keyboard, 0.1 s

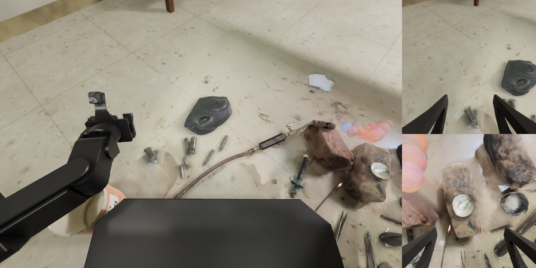R 685 526 180, 27 91 31, 75 0 -66, 86. L -240 437 302, -7 50 86, 100 -1 8, 58. Base. Camera 765, 0 87 49, 100 1 0

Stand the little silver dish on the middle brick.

esc
